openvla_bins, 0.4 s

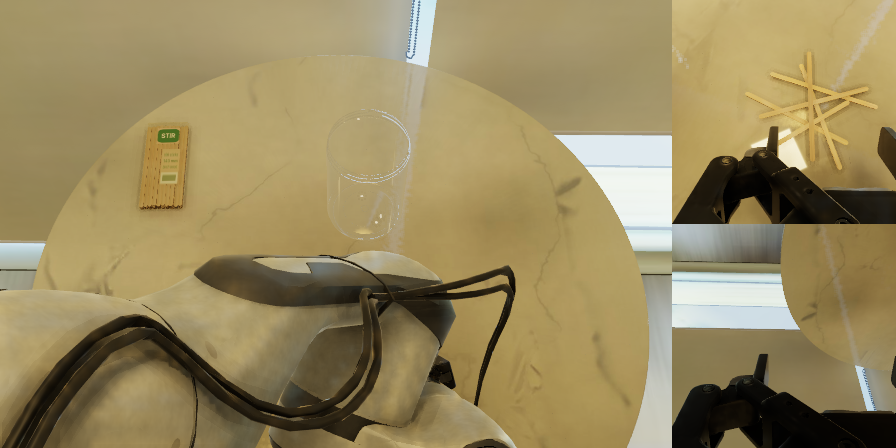R 361 0 675, -1 6 100, -100 0 -1, 88. L 31 165 890, -20 -5 98, 94 -29 18, 74. Camera 958, 0 -51 -86

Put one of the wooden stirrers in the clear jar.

128 128 128 128 128 128 255 128 143 152 130 128 128 43
